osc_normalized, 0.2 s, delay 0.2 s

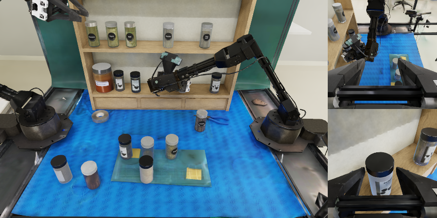R 220 -91 156, 75 -61 -24, -63 -77 0, 53. L -2 227 464, -1 -94 -35, -100 1 1, 53. Camera -621 5 603, 81 -1 -59, 0 -100 2

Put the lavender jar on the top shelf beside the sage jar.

[-0.161, 0.071, 0.017, -0.019, 0.010, 0.005, -0.72, 0.000, 0.000, 0.000, 0.000, 0.000, 0.000, -0.73]
